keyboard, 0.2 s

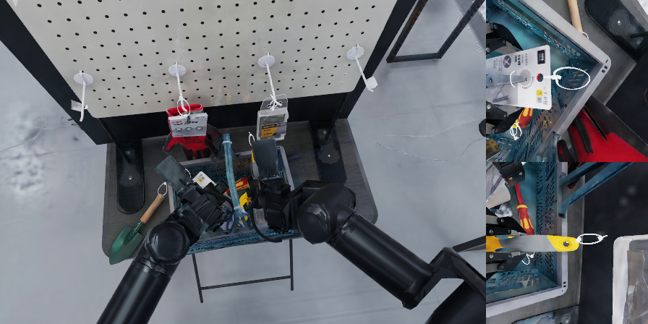R 41 805 322, -14 79 60, 98 2 20, 22. L -84 821 281, 0 91 41, 72 -28 63, 74. Camera 920, 0 91 42, 100 0 0

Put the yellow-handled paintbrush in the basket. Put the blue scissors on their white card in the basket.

R> w1 z20 L> f11 k3 q2 x13
